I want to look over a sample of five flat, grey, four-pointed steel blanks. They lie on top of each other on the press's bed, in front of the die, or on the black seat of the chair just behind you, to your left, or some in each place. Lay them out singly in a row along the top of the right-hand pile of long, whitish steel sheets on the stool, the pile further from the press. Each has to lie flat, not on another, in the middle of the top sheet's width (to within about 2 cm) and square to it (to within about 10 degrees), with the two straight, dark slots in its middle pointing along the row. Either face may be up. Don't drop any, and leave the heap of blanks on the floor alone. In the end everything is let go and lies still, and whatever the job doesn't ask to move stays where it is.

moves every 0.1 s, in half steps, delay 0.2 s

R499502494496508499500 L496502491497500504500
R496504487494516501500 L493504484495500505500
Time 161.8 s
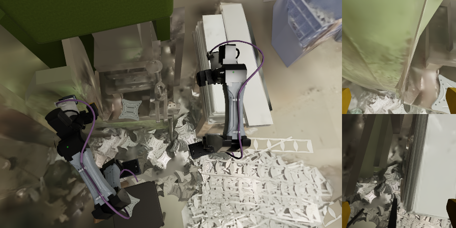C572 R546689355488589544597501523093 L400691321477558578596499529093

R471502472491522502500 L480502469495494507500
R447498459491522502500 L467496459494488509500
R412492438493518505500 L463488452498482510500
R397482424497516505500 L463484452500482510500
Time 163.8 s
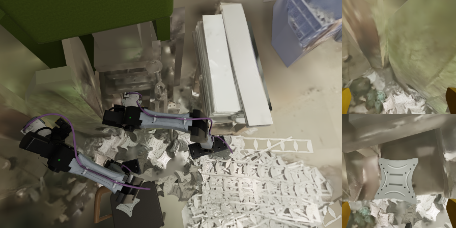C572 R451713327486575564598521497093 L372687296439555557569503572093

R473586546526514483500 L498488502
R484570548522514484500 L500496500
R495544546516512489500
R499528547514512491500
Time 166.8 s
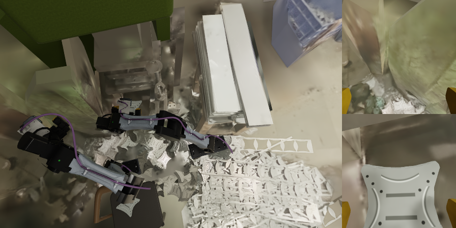C572 R442741337506565576599505488093 L371683296437551559569502572093

R500532500501500494482
R500538502499500494500
R500546502500502492500
R498548502500500492500
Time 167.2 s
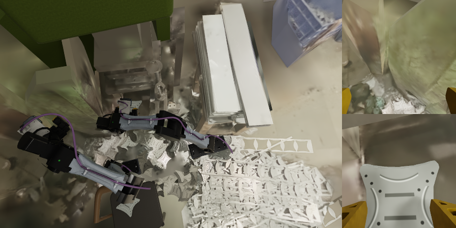C572 R443741337506565576599504488059 L371683296437551559569502572093

R496544501500500492500
R496534501
R500526502
R504524501
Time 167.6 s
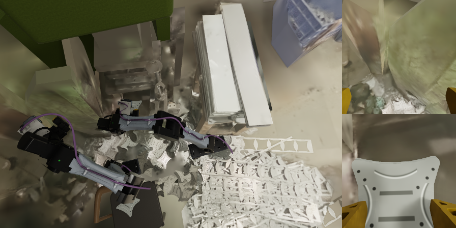C572 R443745337509565575599501488059 L371683296437551559569502572093

R510522500
R512516500
R513512498
R515512495
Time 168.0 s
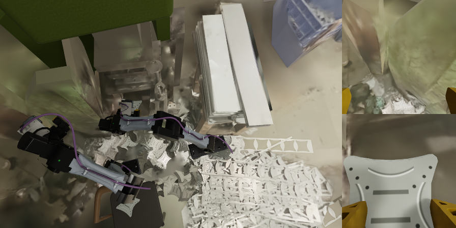C572 R445747337510564576599499488059 L371683296437551559569502572093

R509512494
R505510495
R501502494493500503500
R501492494495500505500
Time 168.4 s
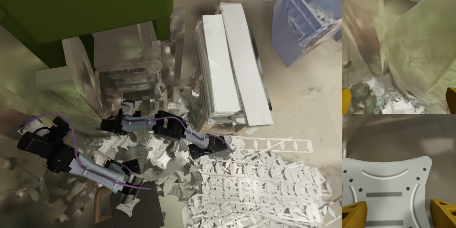C572 R447747338510563577599500488059 L371683296437551559569502572093

R497484495495500507535
R493476496494500509535
R491474496496500509518
R491472496496500509500
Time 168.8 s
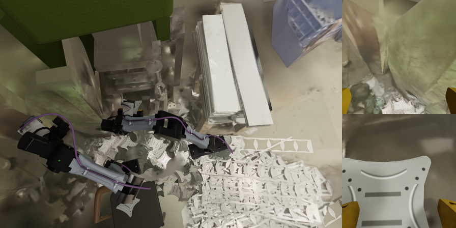C572 R447747338510563577599500488084 L371683296437551559569502572093

R493472496496500509500
R493472496496500509500
R493472496496500509500
R492472498496500509500
R492474498496500509500
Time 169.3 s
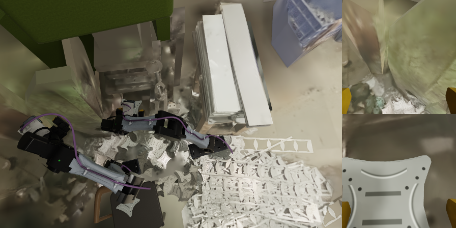C572 R447747337509563577599500488093 L371683296437551559569502572093

R492476498498500508500
R494482501
R496492501
R496498501
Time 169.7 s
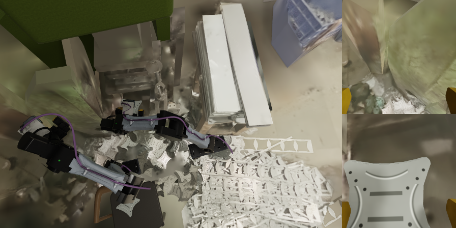C572 R446744337507564576599503488093 L371683296437551559569502572093

hold
hold
hold
hold
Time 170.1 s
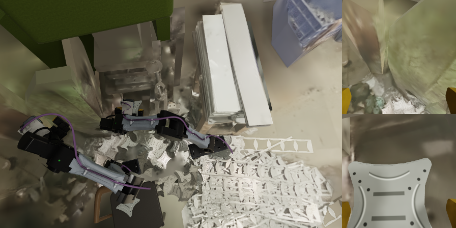C572 R446743337506565576599504488093 L371683296437551559569502572093

hold
R502510500498500498500
R502520500499500494500
R502526500499500494500
R504532499500500492500
R504538499498500489500
R504542499498500489500
R504544499498500487500
R504548499498500487500
R504548499498500487500
R504544499498500489500
R504540499498500489500
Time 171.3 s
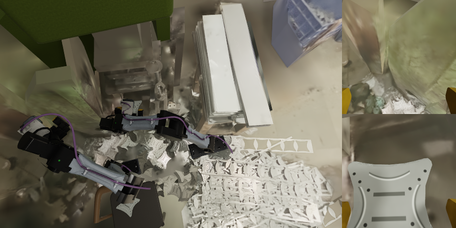C572 R446743337507565576599504488093 L371683296437551559569502572093

R504540499498500489500
R504540499498500489500
R504540499498500489500
R504534499500500492500
R504520499
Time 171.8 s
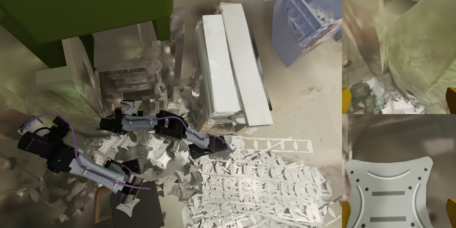C572 R446745337508565576599502488093 L371683296437551559569502572093

R504514499
R504514499
R504514499
R504514499
R504514499
R504514499
R505514497
R505514497
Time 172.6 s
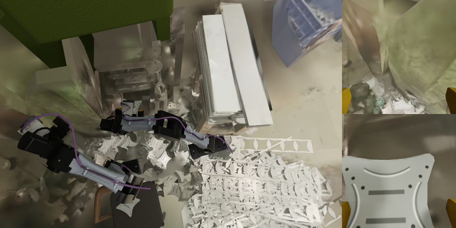C572 R446747337509564576599500488093 L371683296437551559569502572093

R505512497
R505512495495500495500
R505512495495500495500
R507514495495500495500
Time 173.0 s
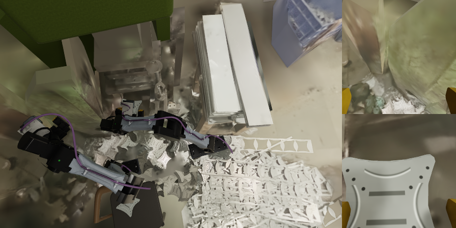C572 R446747338509563577599501488093 L371683296437551559569502572093

R509518494495500495500
R513518494495500493500
R518518493495500493500
R522518492493498493500
R526516491491498492500
R531516490489498492500
R535514489488498489500
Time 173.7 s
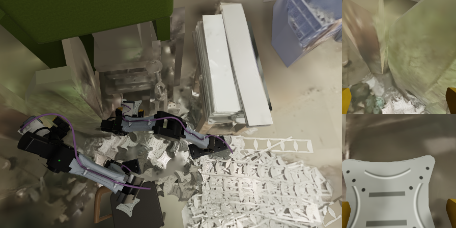C572 R446747338508561579599503487093 L371683296437551559569502572093

R537514489486498487500
R535514487484498487500
R531514488484498487500
R531514488484500487500
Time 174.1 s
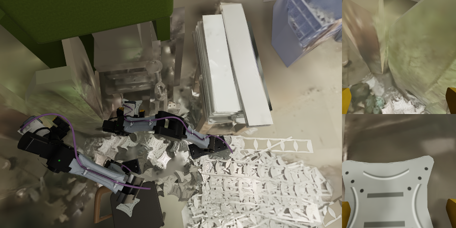C572 R447747338507559580599505487093 L371683296437551559569502572093

R529514487484500487500
R529514487484500487500
R529514487484500487500
R529514487484500487500
R529514487484498487500
R529514487484500487500
R529514487484500487500
R527514487482500486500
R527514487482500486500
R527514487482498486500
R527514487482498486500
R527514487482500486500
R527514487482500486500
R514504493491500494500
R500494500500500502500
R498484500501500504500
R498474500498500508500
R489470502495500507500
R483466503493500507500
R475460505489498506500
R468456506487498506500
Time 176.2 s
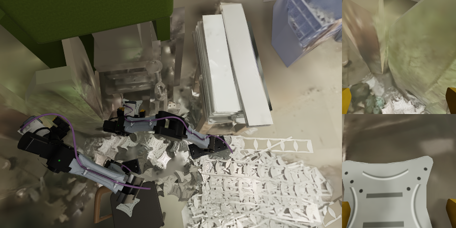C572 R447747338507559580599505487093 L371684296437551559569502572093

R475462505491498502500
R485468503
R493470505500498502500
R493474505500500502500
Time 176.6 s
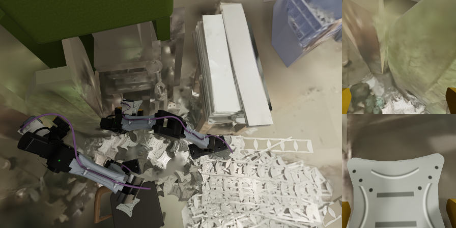C572 R444748339507564576599503487093 L371684296437551559569502572093

R491474504
R491472504
R491472504501502506500
R491470504500502508500
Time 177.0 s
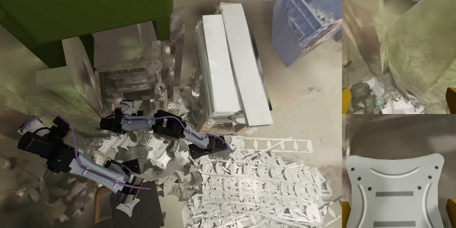C572 R445748339508565576599501488093 L371684296437551559569502572093

R491470504500502508500
R491470504500502508500
R491472504502502509500
R491472504503502507500
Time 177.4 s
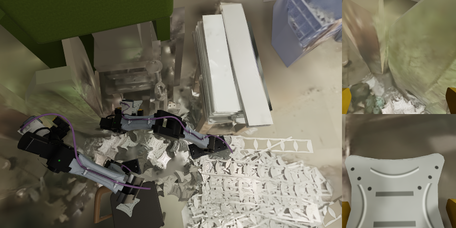C572 R445748339509565575599500488093 L371684296437551559569502572093

R493474505505500507500
R495478505505500505500
R499484504
R499484504
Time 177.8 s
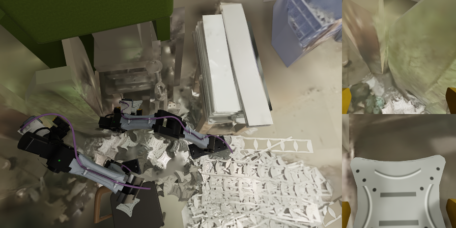C572 R444747339508566575599501488093 L371684296437551559569502572093

R499486504
R499486504
R499486504
R499486504
R498488502
R498488502
R498490502
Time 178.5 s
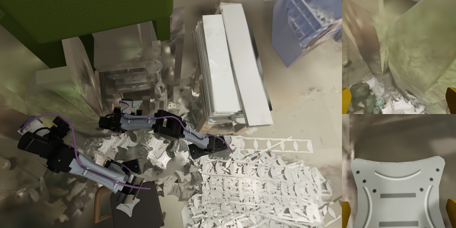C572 R444746339508565575599501488093 L371684296437551559569502572093

R498492500
R498496500
hold
R500504498
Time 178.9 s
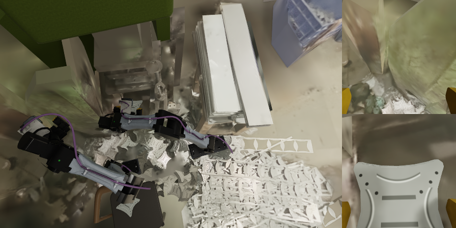C572 R444745339507565576599503488093 L371684296437551559569502572093

R500506498
R500504498
R500504498
R500504500
R500504500
R502504500
R500504498
R500508498
R500512498
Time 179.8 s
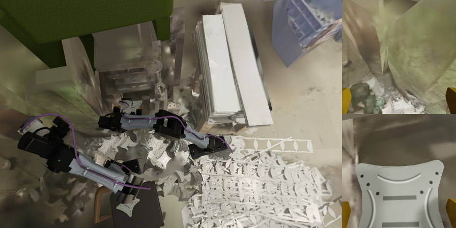C572 R444744339507564576599503488093 L371684296437551559569502572093

R502516500498500498500
R502518500499500496500
R500518500
R500522500497500495500
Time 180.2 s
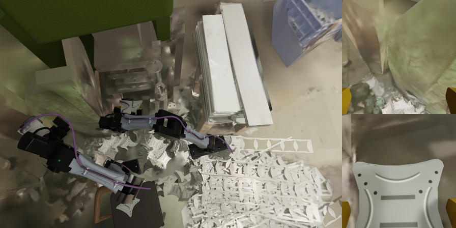C572 R444745339507564576599503488093 L371684296437551559569502572093

R500522500
R500522500
R500522498
R500522498
R500522498
R500522498
R500522498
R500522498
R500518500
R500510500
R498502500
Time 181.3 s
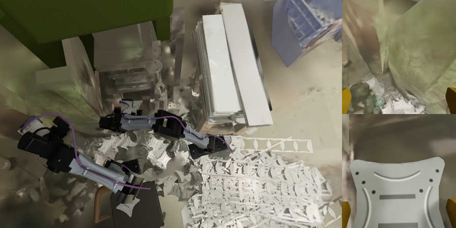C572 R444747339508565576599501488093 L371684296437551559569502572093

hold
hold
R498500500500500500488
R498498500500500500488
